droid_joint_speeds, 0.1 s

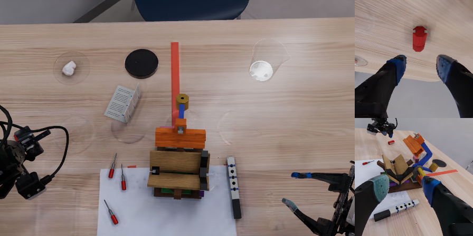R joints -3 61 -40 63 2 29 75, 215 -195 186, 45 89 -5, 89 -44 16, 40. L joints -39 -51 73 60 79 -32 -16, 340 339 57, 42 24 -88, -51 86 -1, 36. Camera 125 2 814, 33 -1 -94, -3 -100 0

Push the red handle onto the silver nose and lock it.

[0.00, 0.00, 0.00, 0.00, 0.00, 0.00, 0.00, 0.58, -0.02, 0.14, 0.03, -0.27, 0.05, 0.14, 0.01, 0.62]
